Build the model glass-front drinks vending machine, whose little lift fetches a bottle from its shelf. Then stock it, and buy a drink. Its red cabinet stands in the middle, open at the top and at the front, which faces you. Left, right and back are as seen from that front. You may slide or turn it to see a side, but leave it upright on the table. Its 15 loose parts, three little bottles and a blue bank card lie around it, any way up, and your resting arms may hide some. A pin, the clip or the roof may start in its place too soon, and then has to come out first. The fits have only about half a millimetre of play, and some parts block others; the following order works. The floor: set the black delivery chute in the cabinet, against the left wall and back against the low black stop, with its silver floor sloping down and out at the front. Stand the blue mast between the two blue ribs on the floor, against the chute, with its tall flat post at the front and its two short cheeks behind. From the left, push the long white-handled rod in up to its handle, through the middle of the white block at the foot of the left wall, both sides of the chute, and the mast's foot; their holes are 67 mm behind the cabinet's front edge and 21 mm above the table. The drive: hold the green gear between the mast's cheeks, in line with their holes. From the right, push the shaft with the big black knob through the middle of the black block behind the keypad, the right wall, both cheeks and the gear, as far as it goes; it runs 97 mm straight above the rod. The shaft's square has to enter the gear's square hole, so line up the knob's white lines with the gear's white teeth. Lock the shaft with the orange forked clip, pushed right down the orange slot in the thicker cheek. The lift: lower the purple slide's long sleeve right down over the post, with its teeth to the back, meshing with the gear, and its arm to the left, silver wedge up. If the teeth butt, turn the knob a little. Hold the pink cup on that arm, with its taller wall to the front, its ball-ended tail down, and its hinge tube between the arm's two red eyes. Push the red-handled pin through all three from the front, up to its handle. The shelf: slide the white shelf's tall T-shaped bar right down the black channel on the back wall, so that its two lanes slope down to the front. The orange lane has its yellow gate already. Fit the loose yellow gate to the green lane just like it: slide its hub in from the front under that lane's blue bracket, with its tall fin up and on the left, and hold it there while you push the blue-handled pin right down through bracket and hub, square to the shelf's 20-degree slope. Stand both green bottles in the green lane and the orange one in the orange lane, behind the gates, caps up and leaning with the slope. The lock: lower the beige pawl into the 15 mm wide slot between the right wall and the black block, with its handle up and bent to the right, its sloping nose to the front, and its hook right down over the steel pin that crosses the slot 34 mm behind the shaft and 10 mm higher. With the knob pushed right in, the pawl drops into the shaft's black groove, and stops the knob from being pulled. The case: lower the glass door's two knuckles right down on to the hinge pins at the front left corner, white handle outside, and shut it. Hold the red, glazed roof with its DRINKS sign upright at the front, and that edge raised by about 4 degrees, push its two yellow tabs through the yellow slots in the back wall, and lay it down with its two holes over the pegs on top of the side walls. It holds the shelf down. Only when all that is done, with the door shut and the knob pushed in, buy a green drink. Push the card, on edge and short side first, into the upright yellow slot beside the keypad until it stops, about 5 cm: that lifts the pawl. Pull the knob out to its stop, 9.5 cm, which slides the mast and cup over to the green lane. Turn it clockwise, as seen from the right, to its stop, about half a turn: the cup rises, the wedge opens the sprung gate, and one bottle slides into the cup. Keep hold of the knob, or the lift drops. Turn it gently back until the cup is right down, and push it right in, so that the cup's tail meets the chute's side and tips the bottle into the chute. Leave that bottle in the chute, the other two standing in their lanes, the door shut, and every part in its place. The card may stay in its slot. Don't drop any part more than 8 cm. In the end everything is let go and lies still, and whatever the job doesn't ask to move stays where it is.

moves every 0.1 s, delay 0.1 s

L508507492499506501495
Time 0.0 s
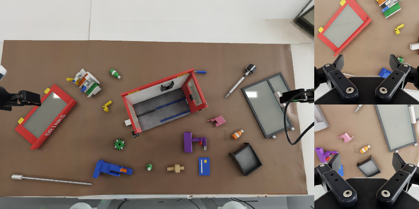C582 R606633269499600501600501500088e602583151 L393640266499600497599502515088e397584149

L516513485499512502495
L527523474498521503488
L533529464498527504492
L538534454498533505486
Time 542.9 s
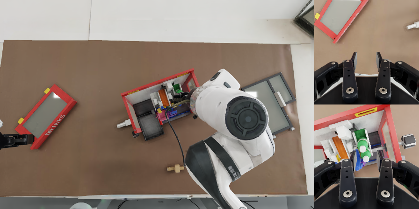C582 R527650278492595531600506507038e591585153 L395639240500600500600500506041e393584121

R556482480478521504500
R562487478475524505500
R564500478474525507500
R564510479474526508500
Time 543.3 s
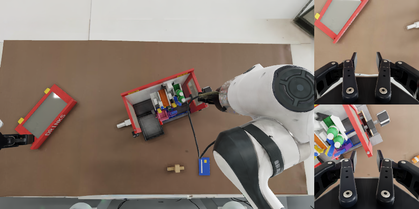C582 R547645271496599510599505487038e594584153 L395639240500600500600500506041e393584121

R560523480475525509500
R557532482476525510500
R552543484478523510500
R549551485479523511500
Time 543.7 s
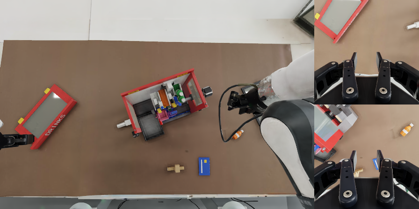C582 R569649263489598486593505463038e597585155 L395639240500600500600500506041e393584121

R546558484480522511500
R544561483481521512500
R541563484483519512500
R539565485485518512500
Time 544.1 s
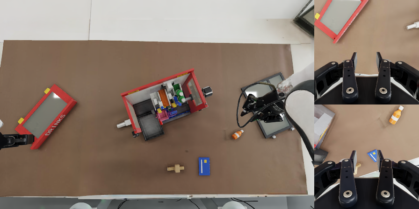C582 R586665257476592470582503443038e600586160 L395639240500600500600500506041e393584121

R537567487486516513500
R535568488487516513500
R534570490489516513496
R534572492490516512500
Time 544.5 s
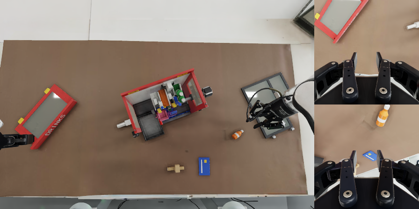C582 R601686251459582461570502429038e604590169 L395639240500600500600500506041e393584121

R530569494491514511500
R528566497493513510500
R522558500495511508500
R519551501496510506500
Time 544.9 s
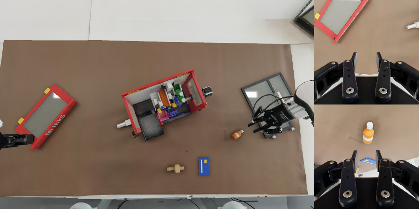C582 R610702247447574458562501422034e607595178 L395639240500600500600500506041e393584121

R512534505499508504500
R506520509501506502500
R502510512502504500500
R500505513503503499500
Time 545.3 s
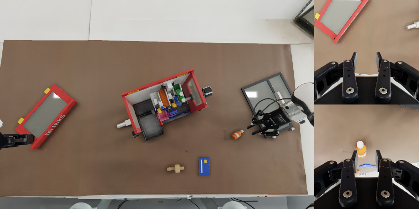C582 R614712244441569458558500419034e610600184 L395639240500600500600500506041e393584121

R500504512503503499500
R500505511502503500500
R499505510502503500500
R499505510502503500500
R499505510502503500500
R499505510502503500500
R499505510502503500500
